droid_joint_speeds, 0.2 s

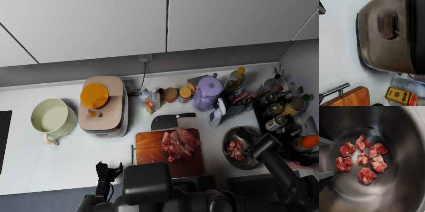R joints 79 -77 -51 -113 -31 56 40, 225 -556 105, -1 -1 -100, 59 -81 0, 42. L joints 58 9 3 -142 4 27 -3, 256 229 110, 81 -12 -57, -15 -99 -1, 107. Camera 65 -45 1342, 38 -3 -93, -10 -99 -1

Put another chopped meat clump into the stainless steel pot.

[0.23, 0.40, -0.69, -0.72, 0.40, 0.54, 0.55, 0.60, 0.00, 0.00, 0.00, 0.00, 0.00, 0.00, 0.00, 0.00]
